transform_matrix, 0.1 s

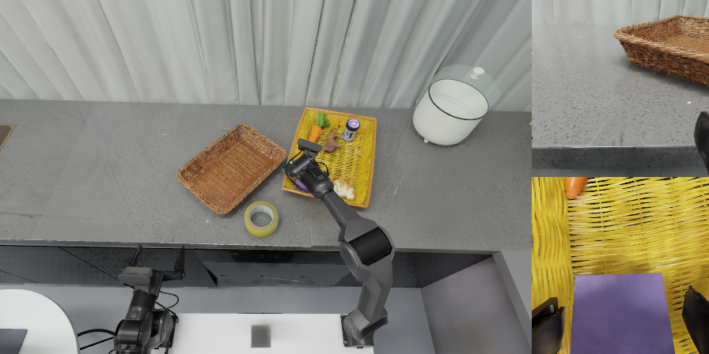R 428 -162 66, 44 -21 -87, -42 -91 1, 77. L 177 277 65, 98 -6 -16, -7 -100 -5, 116. Camera -86 -10 874, 53 -1 -84, -1 -100 1
right matrix: 0.791 -0.420 0.444 0.428 -0.362 -0.907 -0.213 -0.162 0.493 0.007 -0.870 0.066; gripper: 0.077
left matrix: 0.160 -0.071 0.985 0.177 -0.060 -0.996 -0.062 0.277 0.985 -0.049 -0.163 0.065; gripper: 0.116

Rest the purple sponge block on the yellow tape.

right matrix: 0.804 -0.411 0.429 0.426 -0.369 -0.911 -0.183 -0.158 0.466 -0.011 -0.885 0.065; gripper: 0.037
